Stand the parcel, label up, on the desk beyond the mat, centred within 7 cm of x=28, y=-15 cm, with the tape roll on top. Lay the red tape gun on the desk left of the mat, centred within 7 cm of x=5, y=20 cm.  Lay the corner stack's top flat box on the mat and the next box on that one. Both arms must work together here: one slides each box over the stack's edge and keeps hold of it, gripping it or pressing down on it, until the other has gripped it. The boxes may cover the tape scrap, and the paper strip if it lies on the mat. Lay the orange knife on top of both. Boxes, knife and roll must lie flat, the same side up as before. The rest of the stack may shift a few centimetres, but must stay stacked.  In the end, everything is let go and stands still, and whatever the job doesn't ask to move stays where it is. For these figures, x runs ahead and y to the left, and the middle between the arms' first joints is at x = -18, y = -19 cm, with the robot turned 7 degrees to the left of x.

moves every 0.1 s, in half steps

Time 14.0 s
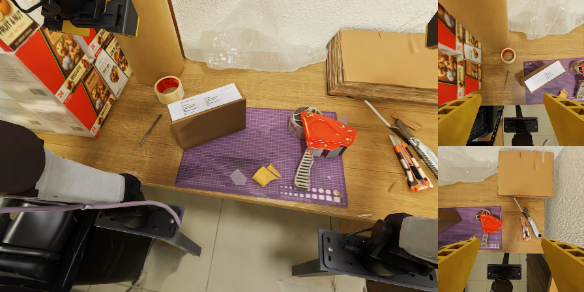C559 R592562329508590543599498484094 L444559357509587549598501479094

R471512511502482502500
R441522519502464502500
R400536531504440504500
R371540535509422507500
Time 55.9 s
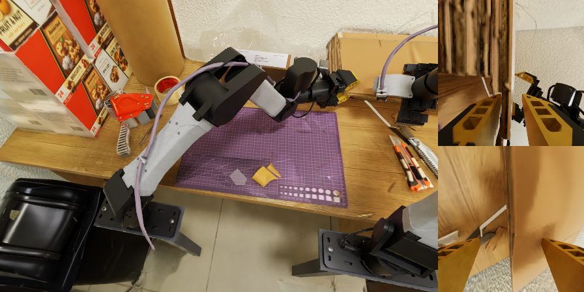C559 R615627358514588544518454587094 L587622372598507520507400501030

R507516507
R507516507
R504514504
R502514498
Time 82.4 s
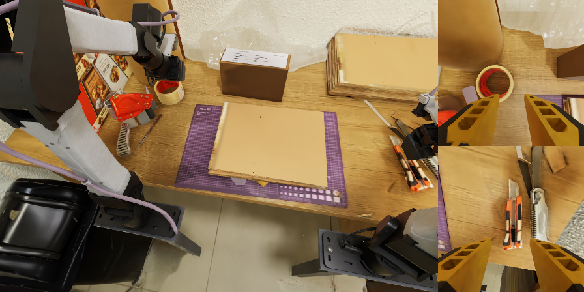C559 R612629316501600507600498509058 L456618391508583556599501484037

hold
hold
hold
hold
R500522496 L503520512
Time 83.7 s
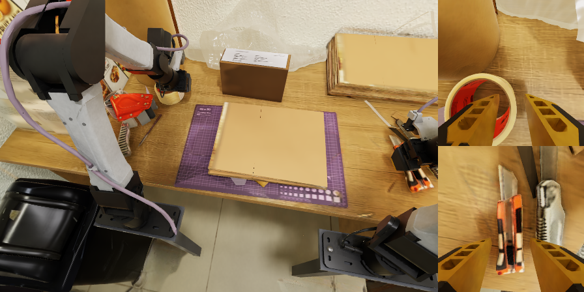C559 R614642316503599510600496507058 L457635398508582557599501485037

R493526493492500505500 L500520496
R493518493494500505500 L500506498
R493516493494500505500
R493516493494500505500
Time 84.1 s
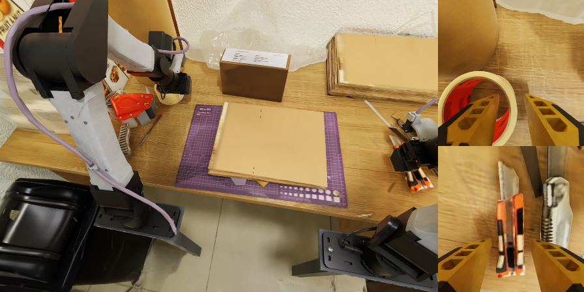C559 R613644316502600509600497507058 L457638398508583556599501485037

R495516492494500505500
R495514494496500502460 L502502500498500500463
R498508496496500502460 L500502500498500500463
R495508494496500502460 L502502500498500498486
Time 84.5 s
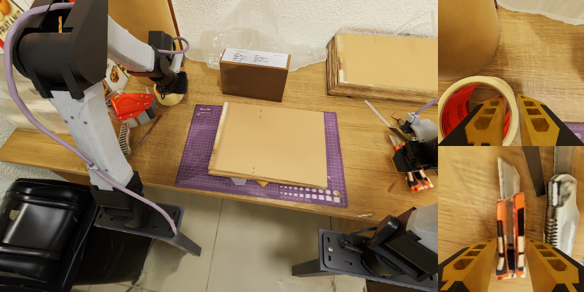C559 R613644316502600509600498507042 L456637398507582556599501485015

R495508494496500502460 L502502500498500498486
R495484494496500502460 L502480500498500498486
R495458494 L502458500
R500426500 L502418500
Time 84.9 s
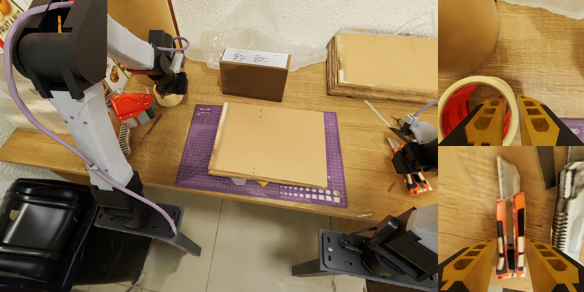C559 R611644314498600505600501507042 L456638397507585553599501485015

R513396513505500494490 L503378506506500497490
R529386532513500487490 L504330520516500497490
R529390534515500485490 L505294536526500496490
R522426524511500489490 L503286538530500497490
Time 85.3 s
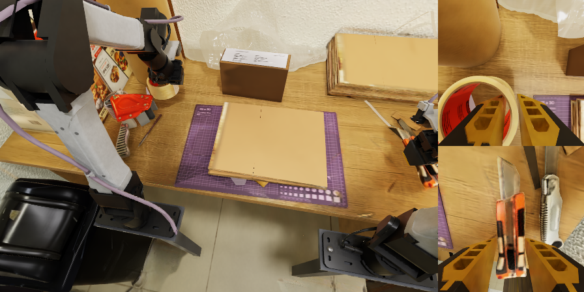C559 R611631313497600503600503507042 L456621393507589546599500485015

R518452519509500489490 L501296530528500498490
R516466517509500491490 L498332522524500498490
R513468515507500491490 L498360518522500498490
R513468515507500491490 L499398516520500498490
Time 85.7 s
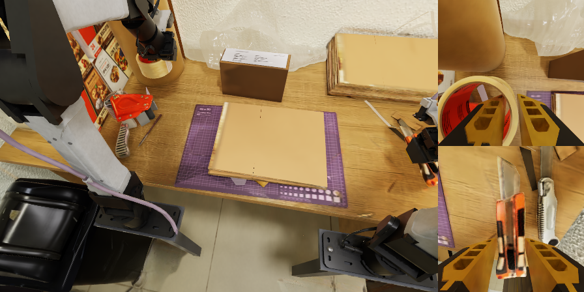C559 R611629313497600504600502507042 L456603395507587549599500485015

R513468515507500491490 L501422514518500498490
R513472515507500491490 L501436510518500498490
R509482509505500494490 L501438510518500498490
R504494504 L501438512518500498490
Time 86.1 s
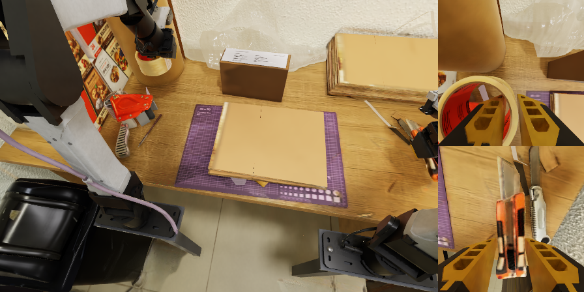C559 R613625315501600508600499507042 L456602395507587549599500485015

L501438512518500498490
L501444512516500499490
L501460508510500499490
L498484504
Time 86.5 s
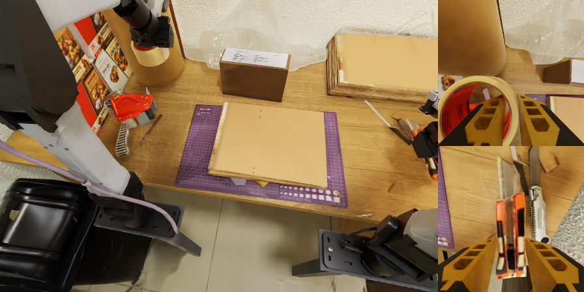C559 R613625315501600508600499507042 L456594396508583556599500485015

L498502500
L498508496
L498506498
L498508498
L500506498
L500506500
L500506500
L500506500
L500506500
L500506500
R470500507 L528506500500504500490
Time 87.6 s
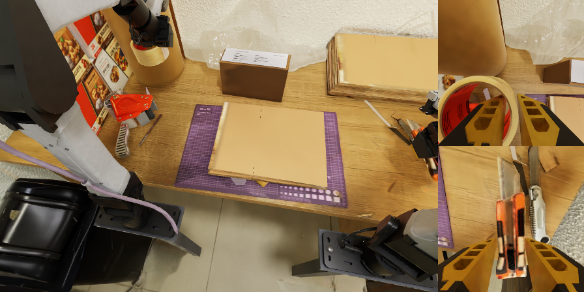C559 R613625315501600507600498507042 L456593396508583555599500485015

R441500513 L554506499500508500490
R399498521498500502490 L590506498500512500490
R371502515494504505490 L620508498500516500490
R359508514492508505490 L631508501500516500490
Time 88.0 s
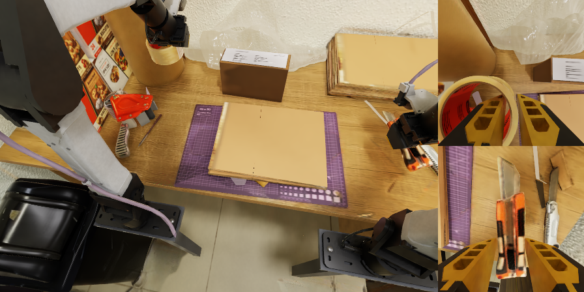C559 R598623322502600509599497512042 L470593395513583555597500477015

R358510510492512505490 L629508503498514500490
R362510508492514503490 L625508503498512500490
R364510506490516503490 L625508501500510500490
R366510506490518501490 L624510499500510502490
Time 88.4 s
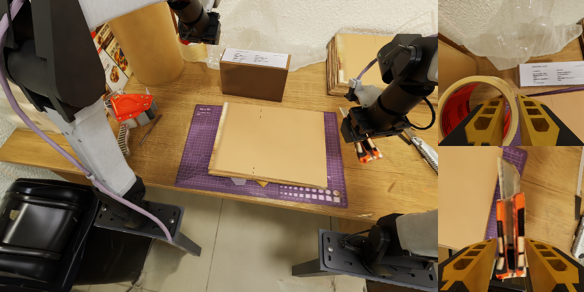C559 R573623326500600507599499515042 L491594395518583553594500467015

R370508511492518501490 L624512497498512502490
R371506521492518501490 L624512499500512502490
R372506527494518499490 L626512499500512502490
R372506527494516499490 L626512497500512502490
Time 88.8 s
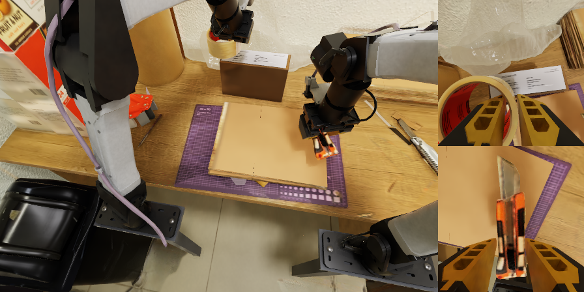C559 R549623331499600505599500513042 L511594395523583551591500459015

R374506525494516499490 L626512497500512500490
R382512524494516499490 L608520497500510500490
R388518524494514497490 L592528496500508502490
R423540513494512497490 L554538495
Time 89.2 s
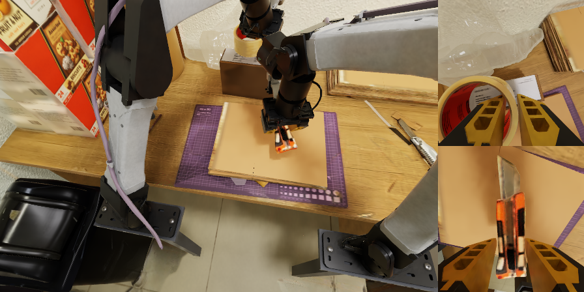C559 R528623336499600503599501511042 L528595394527583549588500452015

R456558506496510496490 L528544498
R486570497495508494490 L508544499
R497574494495504494490 L502550498
R509572483491502493490 L493558491495500506490
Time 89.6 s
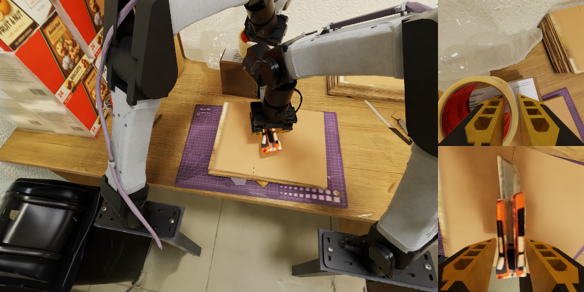C559 R523630339497600505600502507042 L530599395528582550588500452015

R514570475489500493490 L491550491496500504490
R514554475491500493490 L495536490
R512540477491500493490 L495524490
R512530479493500493521 L497510494500500502520
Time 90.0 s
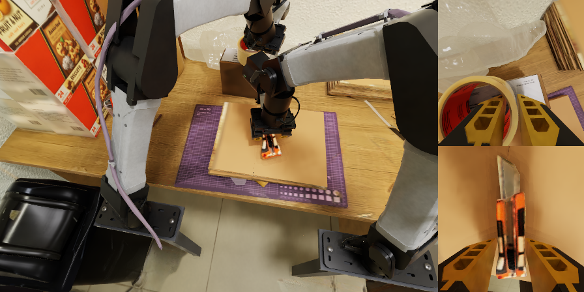C559 R524635338498600504600502507043 L529604394527583549588500452017

R510528481493500493521 L498506496500500502520
R510528481493500493518 L498506496500500502516
R510528481494500495500 L497506494
R510504481494498495500 L497480494
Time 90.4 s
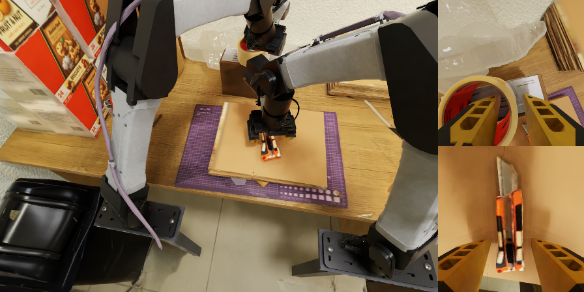C559 R524636337499600503600500506062 L529604394526583549588501452034

R507474485496498496500 L497454494
R504440496 L497416492513500493500
R499414508506500501500 L502382500529500481500
R521384516519500506500 L463380471527500484500
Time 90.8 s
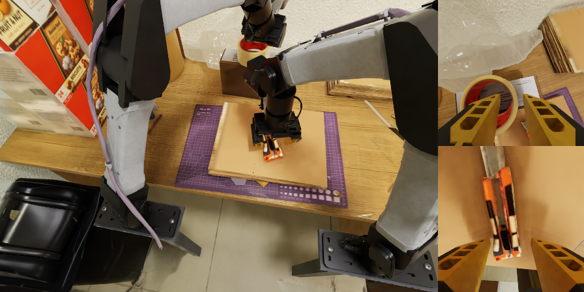C559 R527632332504600496600496507062 L528594393529579554588500453034

R547366514529500508500 L425396442519500490500
R577362505533498507500 L395422423508502497500
R602372495532498503500 L377442422500502502500
R611392482526496498500 L371456423494502505500
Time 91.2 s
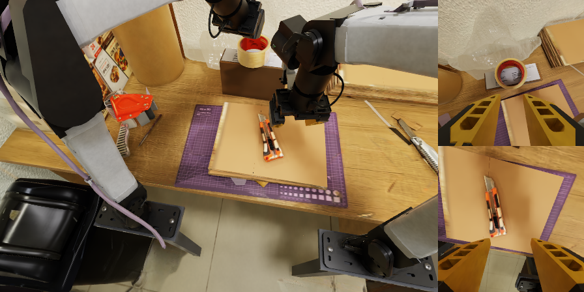C559 R538611333500599511600500504062 L510579381530575559589501454034

R609400479524494496500 L376464418492504505500
R587418482520492496500 L406472430494506503500
R569434486518492496500 L431480444494508503500
R539462491510492497500 L467496467494508503500
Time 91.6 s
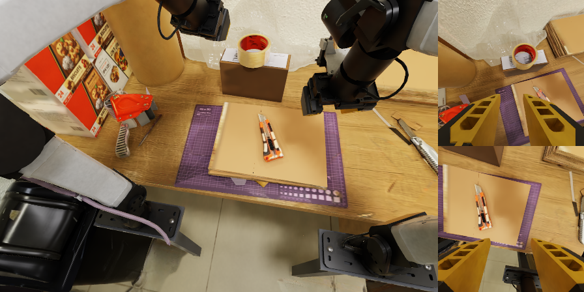C559 R552599330501598521600498504062 L493572371528576559590502455034

R522478494506492497500 L488510481492508503500
R510488495504494500500 L501516490492508503500
R508488495 L501516492492506503500
R508488495 L501516492494506503500
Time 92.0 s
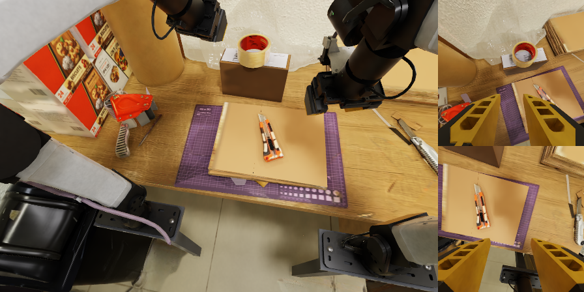C559 R553598330501598521600497506062 L492572370529576558589502454034

R508488495 L501516494494504501500
R506490495 L502514496494504501500
R504494496 L502508498
L502506498
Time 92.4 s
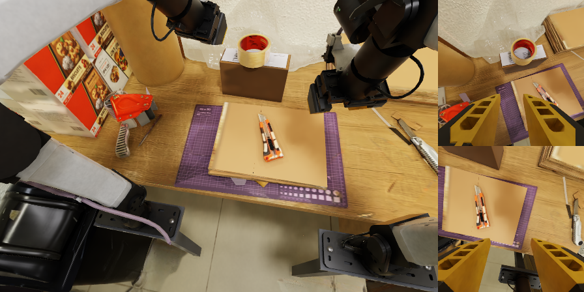C559 R554597330501597523600497506062 L492573369530577556588501452034

L502504500
hold
hold
hold
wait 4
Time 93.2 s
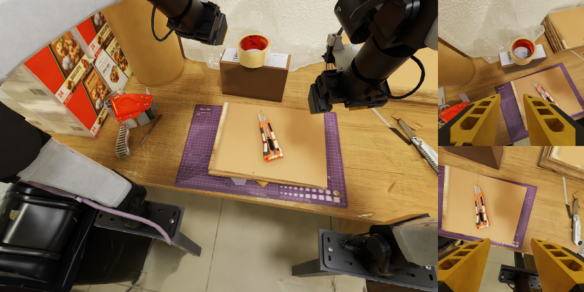C559 R554597330501597523600497507062 L492573369530578555588501452034

hold
hold
hold
hold
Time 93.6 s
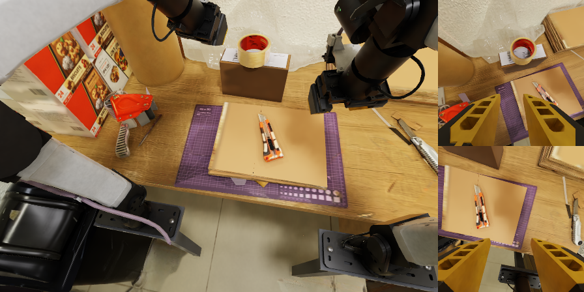C559 R554597330501597523600497507062 L492573369530578555588501452034

hold
hold
hold
hold
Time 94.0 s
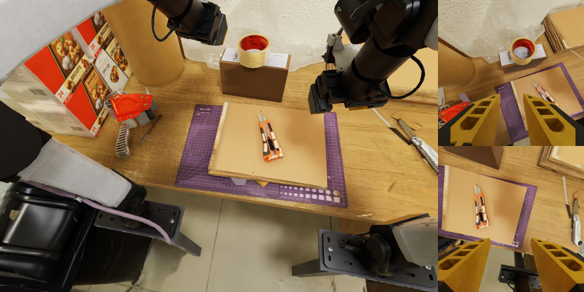C559 R554597330501597523600497507062 L492573369530578555588501452034

hold
hold
hold
hold
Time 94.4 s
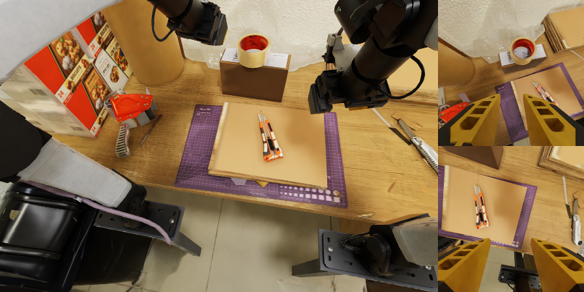C559 R554597330501597523600497507062 L492573369530578555588501452034

done
